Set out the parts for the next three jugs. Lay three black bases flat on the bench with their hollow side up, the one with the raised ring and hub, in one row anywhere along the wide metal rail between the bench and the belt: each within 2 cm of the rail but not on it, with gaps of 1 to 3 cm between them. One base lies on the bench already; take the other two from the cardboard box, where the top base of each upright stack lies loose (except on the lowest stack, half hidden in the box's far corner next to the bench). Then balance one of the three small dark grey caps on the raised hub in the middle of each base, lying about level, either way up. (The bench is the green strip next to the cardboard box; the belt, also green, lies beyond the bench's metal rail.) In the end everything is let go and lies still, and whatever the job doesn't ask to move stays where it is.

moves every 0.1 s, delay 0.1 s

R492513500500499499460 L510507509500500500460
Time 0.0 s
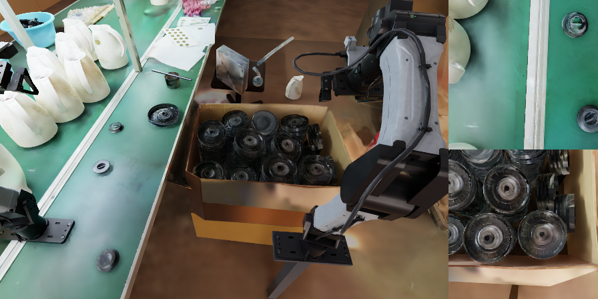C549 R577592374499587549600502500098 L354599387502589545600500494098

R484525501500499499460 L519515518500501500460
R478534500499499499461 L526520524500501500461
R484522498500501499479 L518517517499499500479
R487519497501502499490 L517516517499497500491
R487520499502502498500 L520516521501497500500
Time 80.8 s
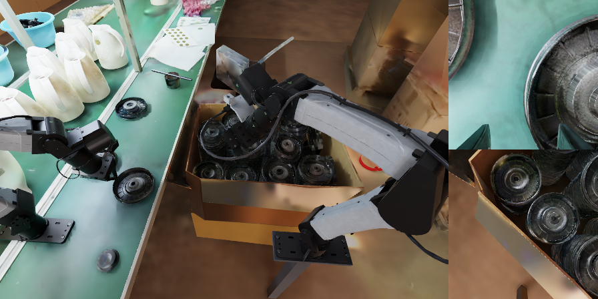C549 R512619362468589534574501567098 L407658355506596526598499482039

L500527503499500503500
L498522500
L495521498
L496508500499500501485
L499497502499500501485
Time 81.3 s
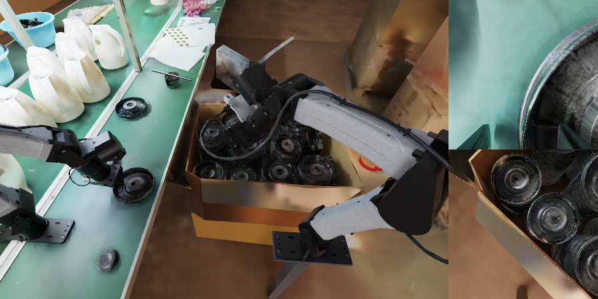C549 R512619362468589534574501567098 L408668356505597525598499481035

L498497502499500502469
L499497502500500502476
L499496502500500501494
L500496502
L500496503
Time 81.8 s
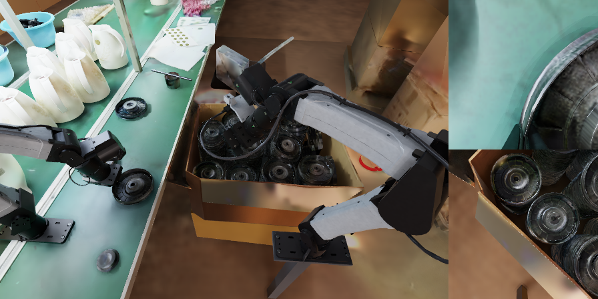C549 R512619362468589534574501567098 L408668356505597524598500481003

L500496503
L500472503
L500449503
L500436520503499497498
L500434538506498492498
L490454543505499494498
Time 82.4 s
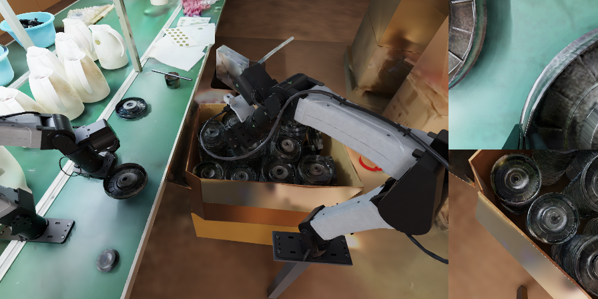C549 R512619362468589534574501567098 L404656357500598521598504483003

L486471541503502496498
L484480538502504498498
L492485526502505498498
L492489526501505499498
L489491532501504498498
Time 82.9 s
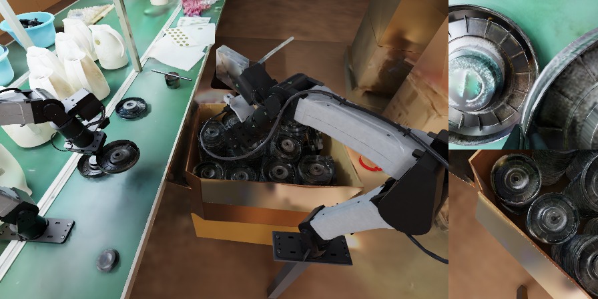C549 R512619362468589534574501567098 L397648371501597523599502486003

L485491541502502498498
L492490531503503498498
L493489531503504498498
L490489535503503497498
L485490543504502497498
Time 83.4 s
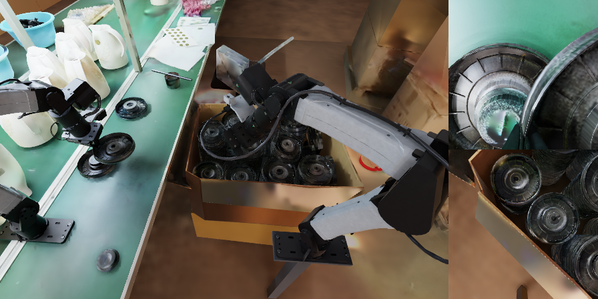C549 R512619362468589534574501567098 L390649382500598522599503487003

L491491532503503498498
L491490532503503498498
L489490537503503498498
L484490544504502498498
L490491533504502498498
